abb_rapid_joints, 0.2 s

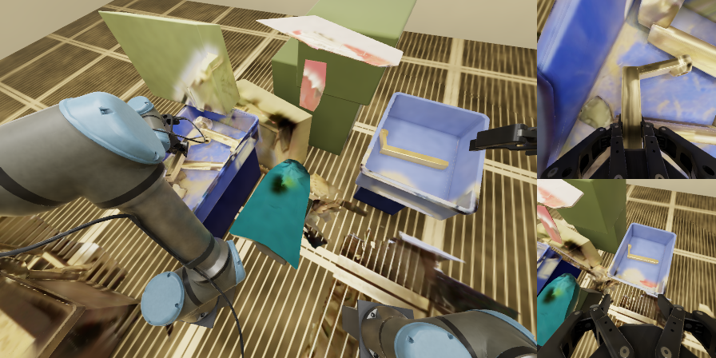R joints -73 -54 -110 -78 82 16, 376 -367 437, 49 -1 -87, -1 -100 0, 87. L joints -51 -111 -109 -43 90 28, 537 562 63, 11 5 -99, 18 -98 -3, 30. Camera 78 2 767, 47 16 -87, 17 -98 -9
T_ROB_R: MoveAbsJ [-73.0,-54.2,-110.5,-78.2,82.5,15.6], vmax, fine, tool0;
T_ROB_R: g_MoveTo 87.4;
T_ROB_L: MoveAbsJ [-51.4,-111.3,-109.3,-43.4,89.9,28.3], vmax, fine, tool0;
T_ROB_L: g_MoveTo 29.5;

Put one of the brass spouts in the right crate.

T_ROB_L: MoveAbsJ [-51.4,-111.2,-109.1,-43.3,89.9,28.3], vmax, fine, tool0;
T_ROB_L: g_MoveTo 0.0;
